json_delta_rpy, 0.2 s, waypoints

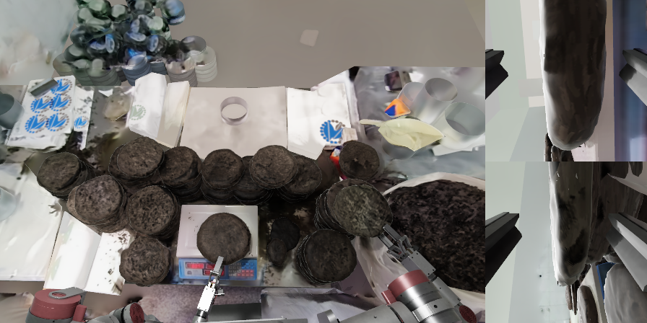R 316 -541 344, 85 51 -10, -9 -6 -99, 67. L 260 70 219, 93 -35 -15, -14 5 -99, 82. Camera 13 -15 1502, 47 -1 -88, -5 -100 -1

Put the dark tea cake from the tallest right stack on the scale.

{"right": {"position": {"x": -0.1, "y": 0.0, "z": 0.1}, "grip": 0.82}, "left": {"position": {"x": 2.0, "y": -0.3, "z": -0.8}, "rotation": {"roll": 0.1, "pitch": 0.0, "yaw": 0.3}, "grip": 1.00}}
